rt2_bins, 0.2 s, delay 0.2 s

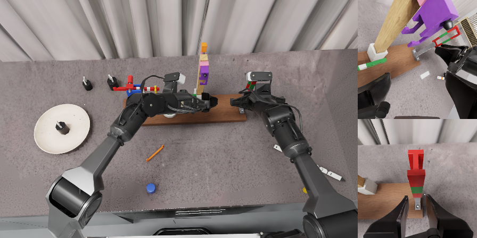R 435 -235 153, 73 1 -69, 1 -100 0, 27. L 394 -71 180, 35 -72 -60, -41 -69 60, 89. Camera 2 9 852, 45 -1 -89, -3 -100 0

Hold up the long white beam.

0 115 114 126 127 130 127 183 128 128 128 128 128 128 26
